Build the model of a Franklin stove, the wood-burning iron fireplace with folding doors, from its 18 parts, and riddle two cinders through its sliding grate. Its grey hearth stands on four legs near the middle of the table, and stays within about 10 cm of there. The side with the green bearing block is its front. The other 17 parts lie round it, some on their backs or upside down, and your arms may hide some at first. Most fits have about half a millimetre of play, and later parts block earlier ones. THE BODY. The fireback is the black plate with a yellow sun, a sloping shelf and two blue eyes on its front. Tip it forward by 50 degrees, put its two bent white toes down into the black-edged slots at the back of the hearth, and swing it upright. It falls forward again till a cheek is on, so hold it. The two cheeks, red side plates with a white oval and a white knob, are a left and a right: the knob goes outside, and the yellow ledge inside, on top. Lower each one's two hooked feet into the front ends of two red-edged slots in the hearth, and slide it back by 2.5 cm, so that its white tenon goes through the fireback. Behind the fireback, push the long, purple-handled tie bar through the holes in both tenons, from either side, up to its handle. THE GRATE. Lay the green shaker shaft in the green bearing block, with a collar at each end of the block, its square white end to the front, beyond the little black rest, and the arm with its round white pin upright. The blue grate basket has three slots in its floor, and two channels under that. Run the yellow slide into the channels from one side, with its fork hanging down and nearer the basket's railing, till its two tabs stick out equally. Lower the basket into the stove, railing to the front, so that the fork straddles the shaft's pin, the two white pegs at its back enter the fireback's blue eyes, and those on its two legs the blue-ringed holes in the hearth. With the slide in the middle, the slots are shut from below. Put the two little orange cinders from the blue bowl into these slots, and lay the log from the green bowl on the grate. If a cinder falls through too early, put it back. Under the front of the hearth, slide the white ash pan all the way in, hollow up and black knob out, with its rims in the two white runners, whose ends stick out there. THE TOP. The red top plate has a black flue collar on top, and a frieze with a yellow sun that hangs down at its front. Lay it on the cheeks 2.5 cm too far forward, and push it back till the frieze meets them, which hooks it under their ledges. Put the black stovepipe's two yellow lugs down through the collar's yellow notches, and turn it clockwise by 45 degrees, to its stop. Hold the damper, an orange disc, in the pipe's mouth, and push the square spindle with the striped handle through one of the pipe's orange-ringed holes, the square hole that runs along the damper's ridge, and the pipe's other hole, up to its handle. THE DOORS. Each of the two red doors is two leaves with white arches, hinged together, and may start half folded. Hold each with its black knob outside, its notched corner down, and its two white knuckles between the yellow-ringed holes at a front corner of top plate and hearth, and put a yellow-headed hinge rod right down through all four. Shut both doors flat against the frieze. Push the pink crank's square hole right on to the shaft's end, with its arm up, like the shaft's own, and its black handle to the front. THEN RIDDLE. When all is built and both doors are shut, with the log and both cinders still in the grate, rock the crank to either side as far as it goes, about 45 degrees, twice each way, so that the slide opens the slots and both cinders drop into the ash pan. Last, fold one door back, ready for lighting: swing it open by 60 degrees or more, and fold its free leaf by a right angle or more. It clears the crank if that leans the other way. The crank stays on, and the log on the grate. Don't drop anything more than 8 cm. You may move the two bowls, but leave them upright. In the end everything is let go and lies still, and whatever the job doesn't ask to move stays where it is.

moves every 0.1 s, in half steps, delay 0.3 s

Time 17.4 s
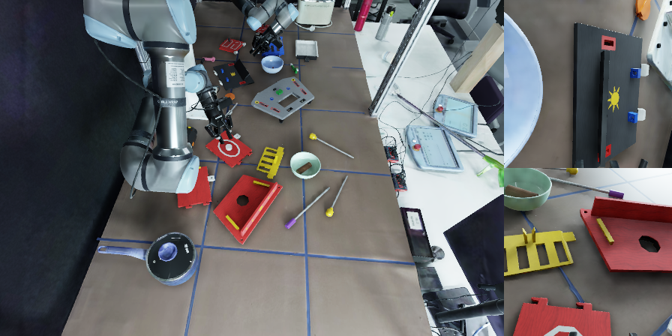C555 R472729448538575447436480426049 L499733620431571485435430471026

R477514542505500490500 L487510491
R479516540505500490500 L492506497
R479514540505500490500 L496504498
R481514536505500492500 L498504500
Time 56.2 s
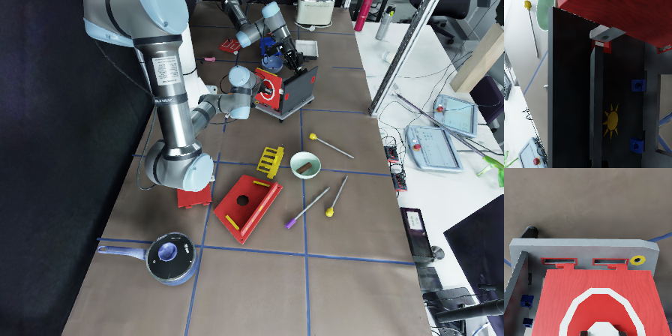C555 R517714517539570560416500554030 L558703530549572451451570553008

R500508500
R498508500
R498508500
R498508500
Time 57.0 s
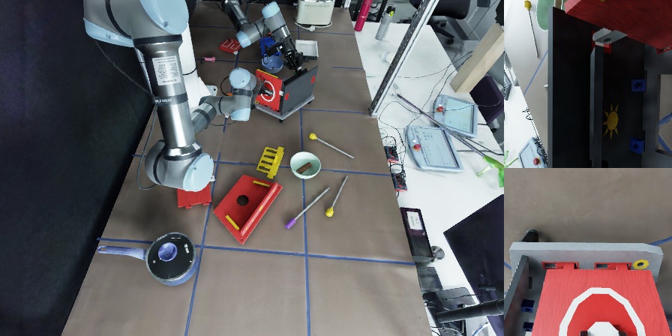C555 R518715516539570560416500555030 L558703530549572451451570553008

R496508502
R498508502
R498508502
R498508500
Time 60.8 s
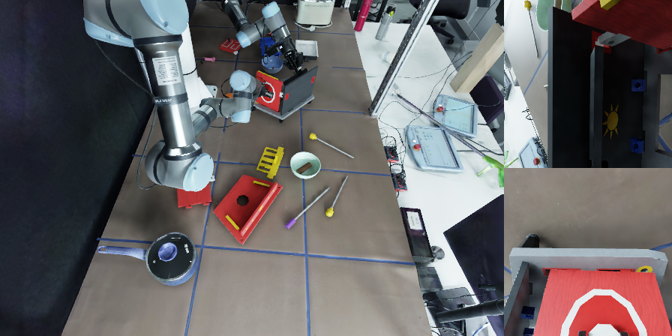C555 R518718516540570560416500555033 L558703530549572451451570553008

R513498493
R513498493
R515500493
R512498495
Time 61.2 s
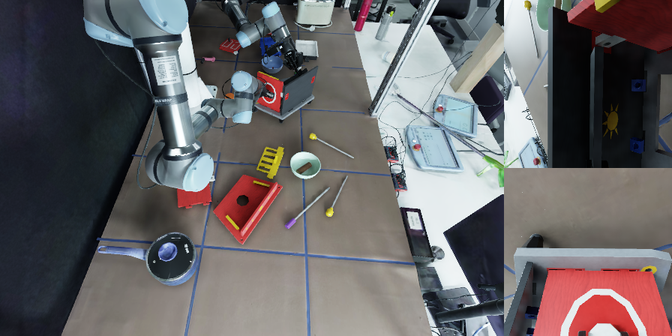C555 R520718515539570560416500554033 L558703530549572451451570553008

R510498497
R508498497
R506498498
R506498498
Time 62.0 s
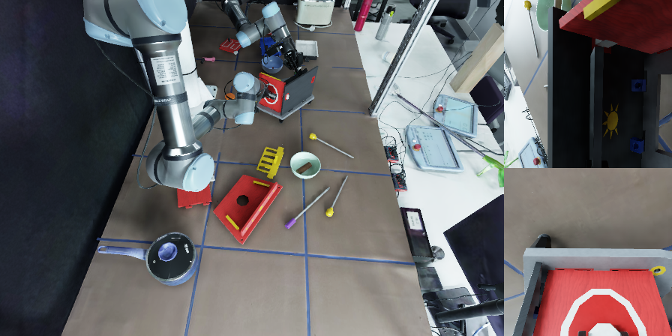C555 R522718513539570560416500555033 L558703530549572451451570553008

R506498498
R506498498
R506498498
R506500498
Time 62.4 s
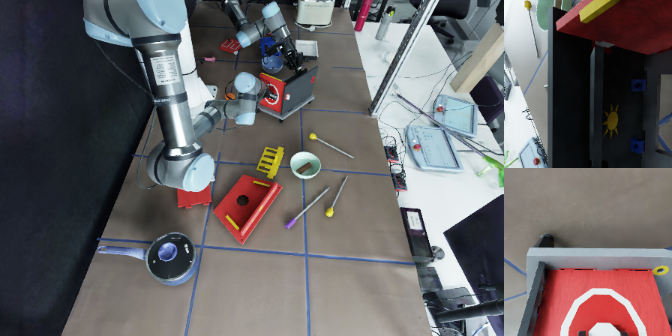C555 R523718513540570560416500555033 L558703530549572451451570553008

R504500498
hold
hold
hold
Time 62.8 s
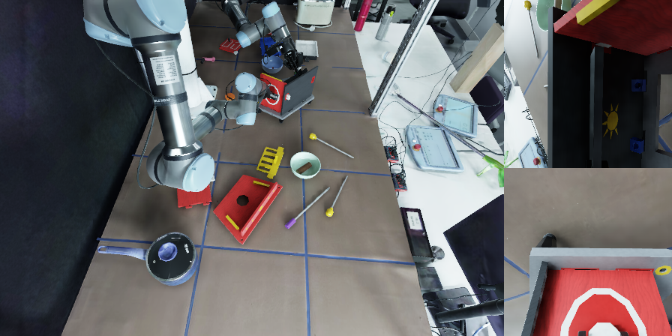C555 R524718512540570560416500555033 L558703530549572451451570553008

R502498500500500500519 L500500500502500502515
R502498500500500500519 L500500500502500502515
R502498500500500500519 L500500500502500502515
R502500500498500500519 L500500500500500502515
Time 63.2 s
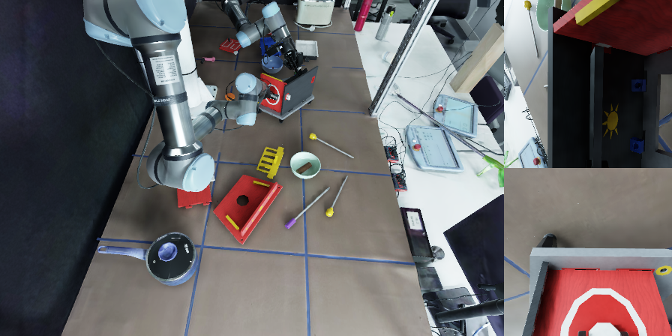C555 R524718512539570560416500555033 L558703530549572451451570553008

R498500502500500500508 L502496500500500500507
L504496500
L504494500
L504496500
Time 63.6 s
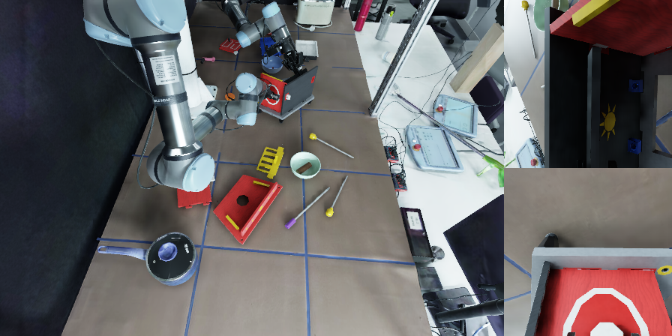C555 R524718512540570560416501555052 L558703531548573451450569553023

L504496500
hold
hold
hold
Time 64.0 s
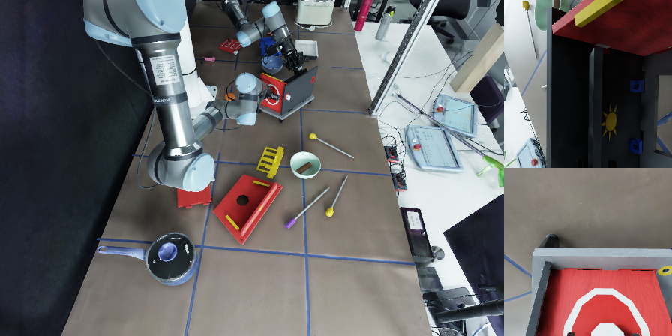C555 R524718512540570560416501555053 L558703530548573451450569553023

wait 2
L494496504
L491488511
R497494492 L485480515
R493486487 L480474522
R488478481 L478470524
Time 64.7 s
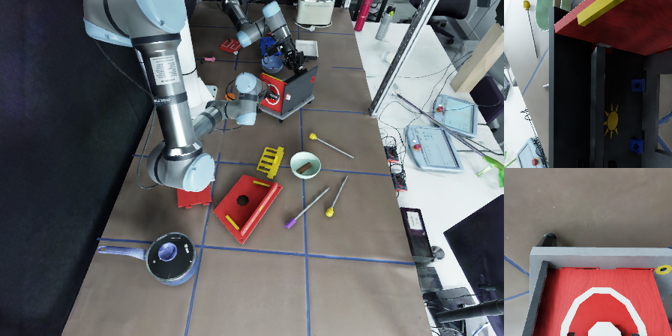C555 R524718512540569560416500555053 L558702530548573451451569553023

R486474477 L476468524
R486470473 L476468524498498502500
R486468471 L474466524497498506500
R483466469 L471468518493494515500
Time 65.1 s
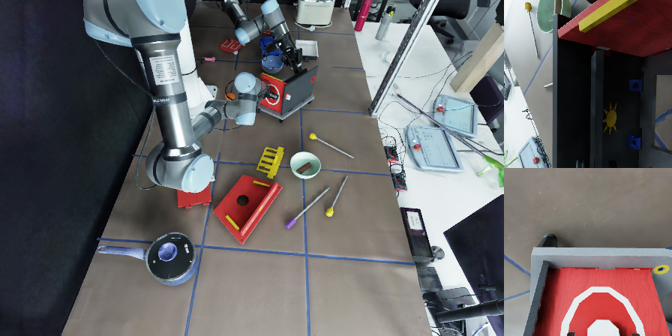C555 R523716511539569560416500555053 L556700532548572451451569553023

R483466467 L469468511488490521500
R481472465498502502500 L466468503484486527500
R479478464 L464470497483482532500
R477488462497504506500 L463470491479480536500
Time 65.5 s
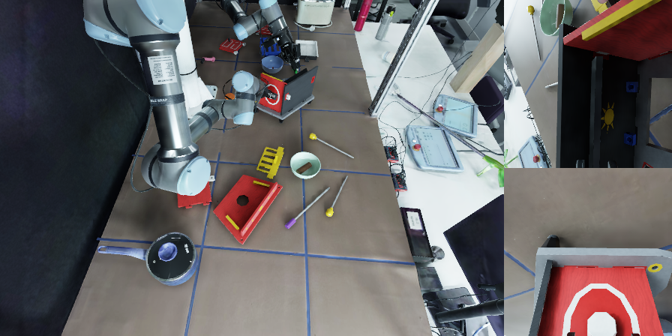C555 R521713508539569560416500555053 L553695535547573451448568552023

R477496460497504506500 L463470489479478538500
R474502458497504508500 L463470485477476542500
R474506458497506508500 L462468483478474544500
R474510458497506510500 L462468481480472546500
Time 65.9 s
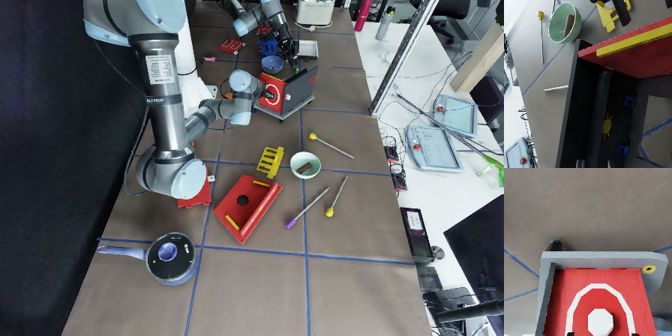C555 R518710504539570559417500555053 L549692535541575448437565543023

R475514460497506510500 L462468481482472550500
R473516460495506510500 L462470481486472551500
R471518462495506510500 L462470481490472553500
R471518462495506510495 L462470481495472557500
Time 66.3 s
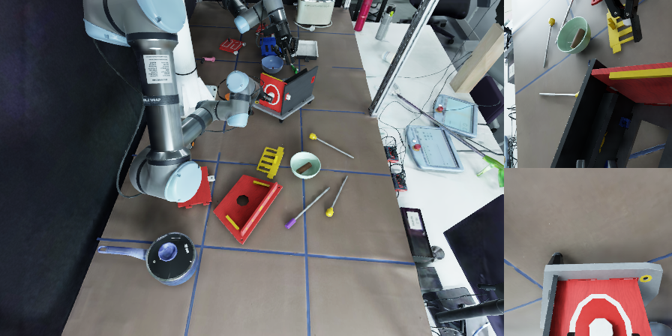C555 R515710499538572558418498557053 L545689533533577445422555530023

R471518462497506510495 L462470481499472556500
R471518462497506510495 L462470479501474558500
R471518462497508510490 L462474479503474558500
R471518462497508510500 L462474479503476558500
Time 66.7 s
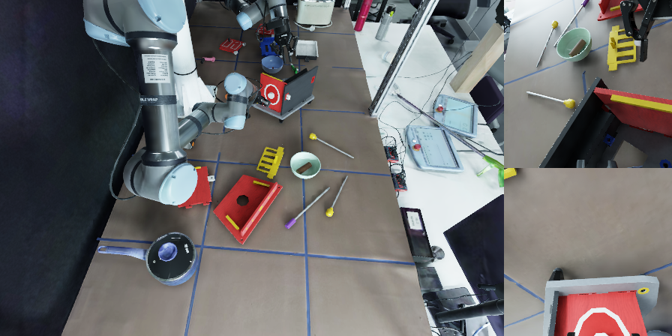C555 R512712494536575555420495559053 L540685531523580445409538518023

R471518462497508510500 L462474479501476558500
R471518462497508510500 L462474479499476558500
R473518462495508510500 L462474477497478556500
R471518460495508510500 L462474477496478554500
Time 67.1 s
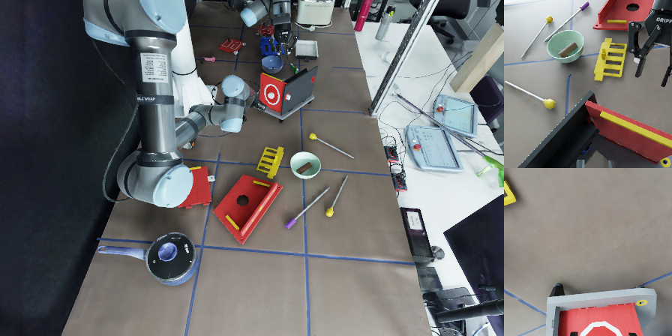C555 R508714490535577553422493562046 L536682528508585447401515508023

R471518460495508510500 L462474477496478554500
R471518460497508510500 L464472477496478552500
R471516462497508510500 L464472477498478550500
R471516462497508510500 L468474481500480544500
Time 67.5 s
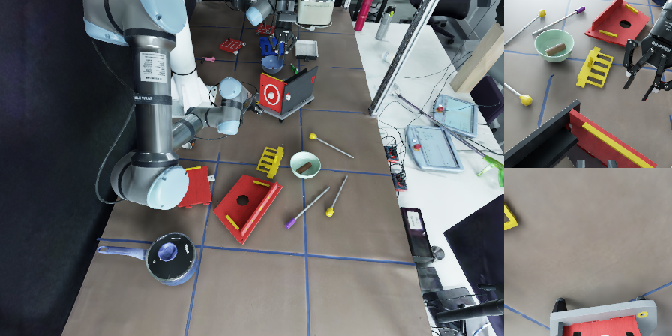C555 R505716485533579551424490564042 L531679525493584447400491498023

R469516462497508510500 L473478484501484536500
R469514462497508512500 L479484490502488526500
R469514462497508512500 L487490493501494516500
R469514460497508512500 L492494497501496508500
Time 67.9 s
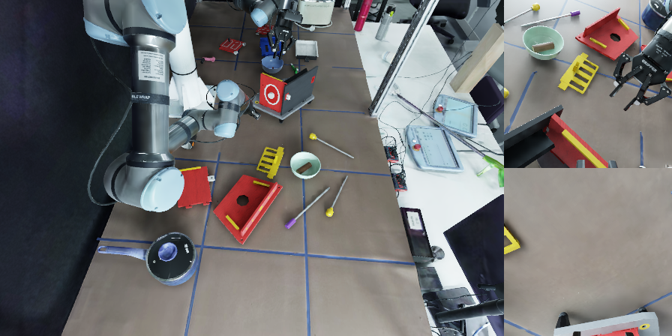C555 R502718480531582549427488567042 L527676523481581445405471489023

R471514460497508510500 L496496498
R471514460497508510500
R471514460497508510500
R469514462497508510500
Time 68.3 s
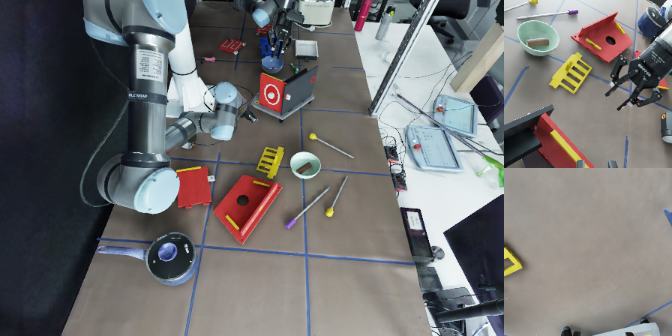C555 R498720476529584547430486570042 L525674522476580444408463486023

R469514462497508510500
R469512462497508510500
R471512460495508510500
R471512460495510510500
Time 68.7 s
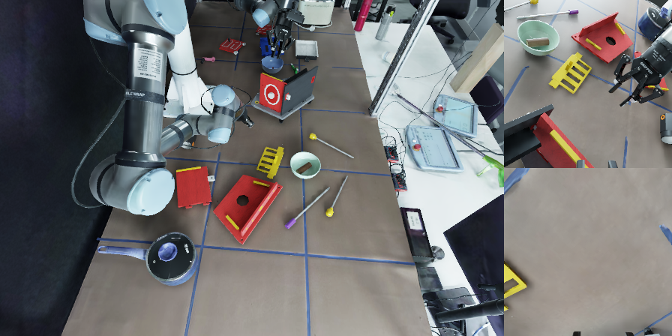C555 R495722471527585544433484572042 L525674522476580444408462485023

R471512460495510510500
R470512458495510510500
R470512458495510510500
R470512458495508510500
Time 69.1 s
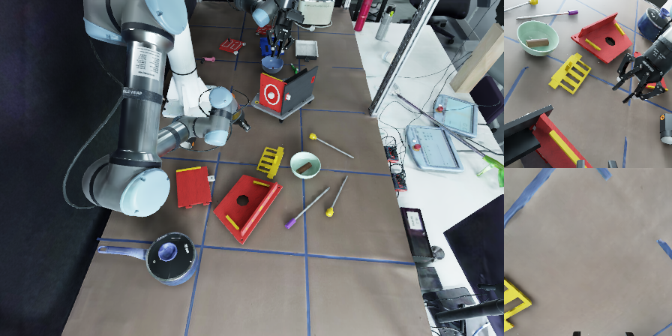C555 R491723467525587542436482575042 L525674522476579444408463485023

R471512460495508510500
R471512460495508510500
R472512458495510510500
R472512458493510511500
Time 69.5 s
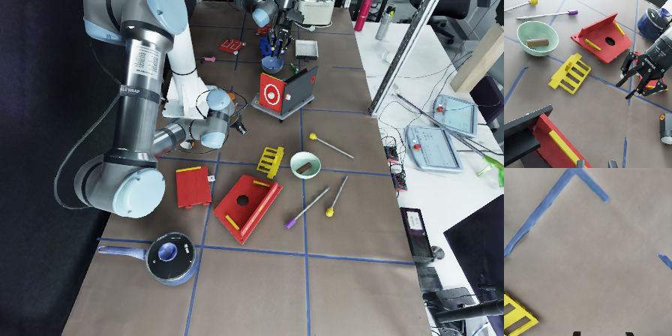C555 R488724462523589539440481578042 L525674522476579444408463485023

R472510458493510509500
R472510458493510509500
R472510458493510509500
R472510456493510509500
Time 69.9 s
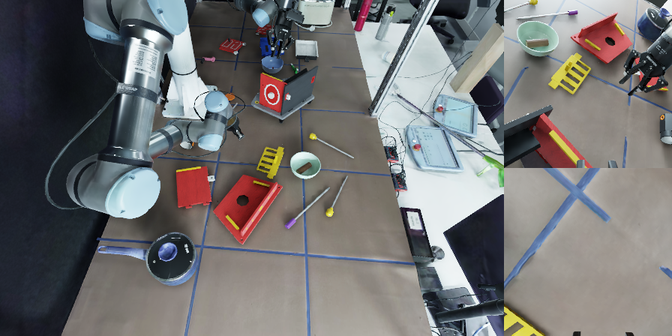C555 R484726457521591537444480580042 L525674522476579444408463486023

R472510458493508511500
R472510456493508511500
R472508456493508511500
R472508456491510509500
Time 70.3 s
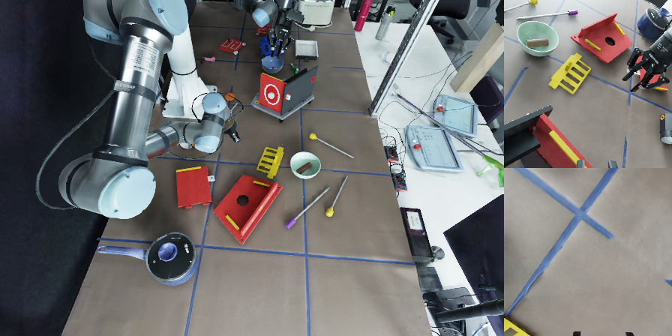C555 R481727452519593533448481583042 L525674522476579444408463486023

R474508456491510509500
R472508456491510509500
R474508456491510509500
R474508456491510509500
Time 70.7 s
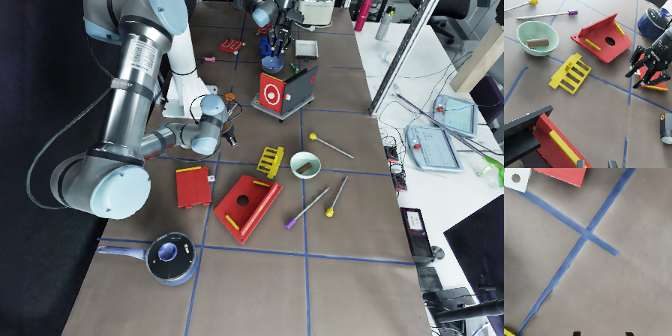C555 R478728447516594530452481586042 L525674522476579444408463486023

R472508456491510509500
R472506456491510509500
R472504456491510509500
R472504456491510509500
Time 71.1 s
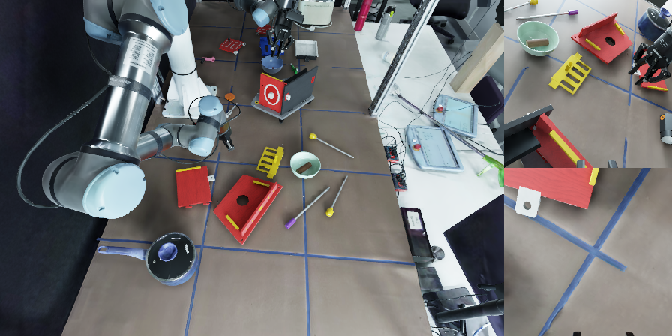C555 R475729442514596525456483588042 L525674522476579444408463486023

R472504456491510509500
R472504456491510509500
R472504456489510509500
R472504456489510507500
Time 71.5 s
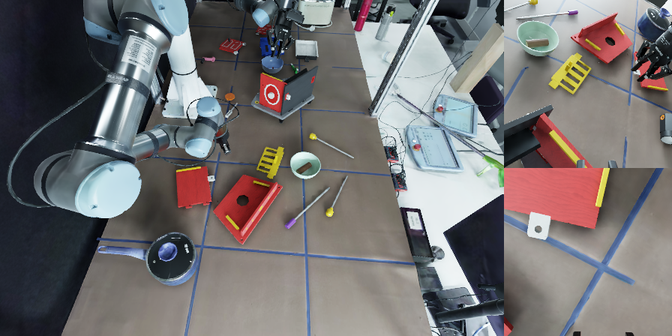C555 R472729436511597521460485591042 L525674522476579444408463485023

R472504456489510507500
R474502456489510507500
R474502456491510507500
R474502456491510507500
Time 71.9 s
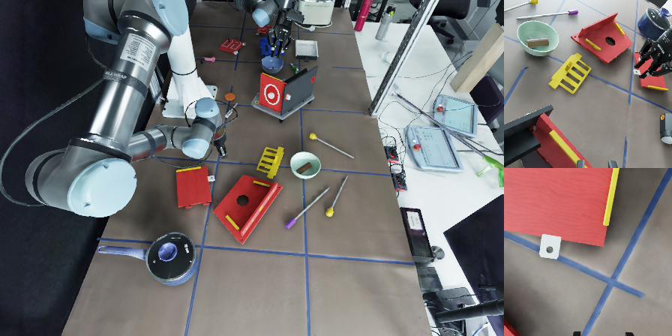C555 R468730431509598517465487593042 L525674522476580444408463485023

R472502456491510507500
R472502456491510507500
R474502458491508507500
R477502462491508507500
